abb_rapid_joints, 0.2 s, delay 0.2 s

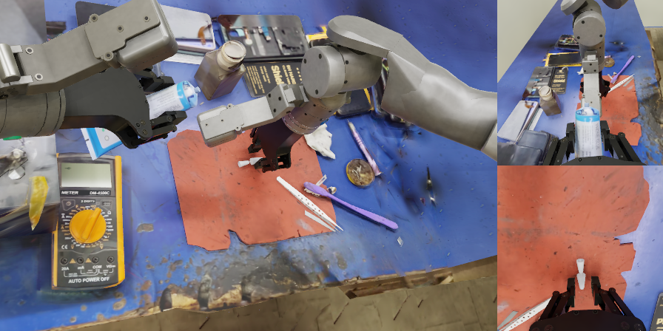R joints 74 26 -105 -74 11 36 58, 444 -131 23, 0 1 -100, 98 18 0, 21. L joints -40 64 55 -110 -51 16 -35, 413 66 243, 27 -86 -42, -96 -27 -7, 32. Camera 153 201 708, 34 -39 -85, -15 -92 36
T_ROB_R: MoveAbsJ [74.4,26.3,-104.9,-73.7,11.1,36.5,58.4], vmax, fine, tool0;
T_ROB_R: g_MoveTo 20.8;
T_ROB_L: MoveAbsJ [-40.1,64.0,54.5,-110.4,-50.7,16.0,-35.1], vmax, fine, tool0;
T_ROB_L: g_MoveTo 31.6;

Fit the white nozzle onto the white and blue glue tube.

T_ROB_R: MoveAbsJ [72.9,25.5,-105.2,-72.1,10.9,35.7,57.3], vmax, fine, tool0;
T_ROB_R: g_MoveTo 20.7;
T_ROB_L: g_MoveTo 0.0;
